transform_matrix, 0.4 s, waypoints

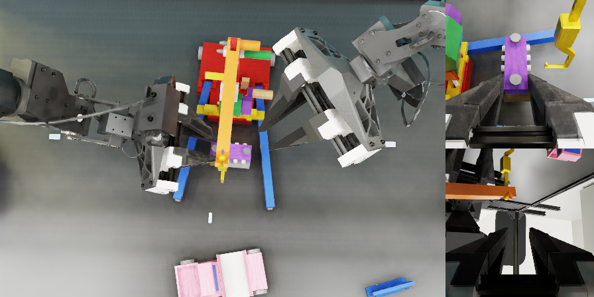R 28 -57 223, -36 65 -67, -88 -48 0, 20. L 53 18 64, -5 -86 -51, -100 6 0, 22. Camera -149 -10 780, 27 2 -96, 3 -100 -1
right matrix: 0.317 -0.879 -0.355 0.028 -0.591 -0.476 0.651 -0.057 -0.742 0.003 -0.671 0.223; gripper: 0.020
left matrix: -0.035 -0.998 -0.050 0.053 -0.511 0.061 -0.858 0.018 0.859 -0.004 -0.512 0.064; gripper: 0.022

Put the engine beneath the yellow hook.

right matrix: 0.319 -0.878 -0.356 0.028 -0.589 -0.478 0.652 -0.057 -0.743 0.002 -0.670 0.224; gripper: 0.021
left matrix: -0.034 -0.998 -0.055 0.051 -0.493 0.064 -0.868 0.010 0.870 -0.003 -0.494 0.052; gripper: 0.000
